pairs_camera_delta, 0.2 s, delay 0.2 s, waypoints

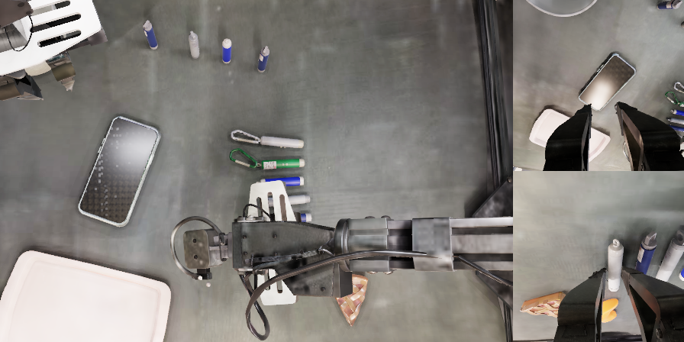R 53 97 683, 27 12 96, -8 -99 15, 13. L -219 -91 506, -9 16 98, 92 -35 14, 25. Camera 701, 7 -16 -98

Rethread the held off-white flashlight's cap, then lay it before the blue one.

R: position x=-1 y=+0 z=+0 rotation rx=+0.0 ry=+0.0 rz=+0.0 grip=+13 | L: position x=+0 y=+0 z=-1 rotation rx=-0.2 ry=-0.2 rz=+0.7 grip=+1
